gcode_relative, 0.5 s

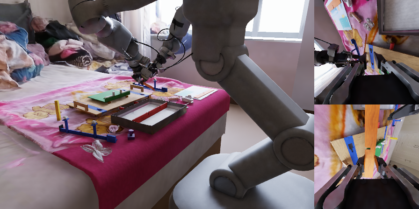R 523 -116 111, 25 75 -61, 3 63 78, 29. L 435 -38 128, 32 -64 -70, 6 76 -65, 22. Camera -461 948 466, 59 -73 -33, -78 -63 0

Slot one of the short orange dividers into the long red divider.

T1 G91 G1 X3.2 Y4.7 Z1.3 A0.2 B-1.0 C1.0 S14.9
T2 G91 G1 X9.7 Y-6.0 Z2.8 A1.6 B-4.2 C-3.8 S22.4
